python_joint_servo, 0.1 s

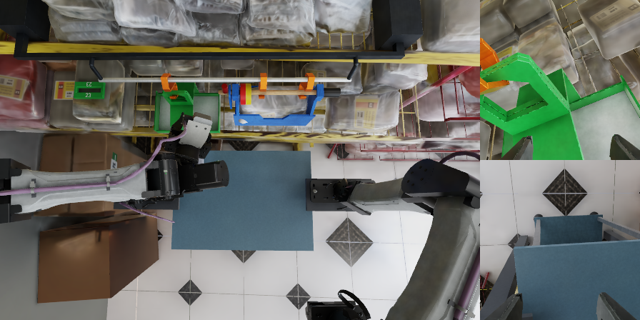R joints 150 85 88 -80 0 -29, -252 -166 235, -19 11 -98, 2 99 11, 43. L joints -83 67 38 -45 -67 -47, 179 132 180, 92 1 -38, -15 -91 -39, 44. Camera 0 -4 775, 13 2 -99, 1 -100 -2
right.servo_j([2.615, 1.480, 1.534, -1.404, 0.000, -0.512])
right.gripper.move(0.043)
left.servo_j([-1.440, 1.162, 0.672, -0.791, -1.162, -0.820])
left.gripper.move(0.044)

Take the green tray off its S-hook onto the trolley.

right.gripper.move(0.044)
left.servo_j([-1.436, 0.967, 0.477, -0.619, -1.263, -1.053])
